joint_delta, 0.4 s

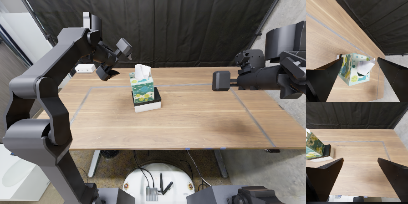R joints 1 69 74 -45 0 0, 348 -244 281, 77 2 -64, 1 -100 -1, 86. L joints -2 109 114 -50 18 -42, 505 176 272, 65 -34 -68, 29 -72 64, 86. Camera 5 41 545, 69 0 -73, -2 -100 -1

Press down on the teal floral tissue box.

R530535516537491497500 L500500501500500499500
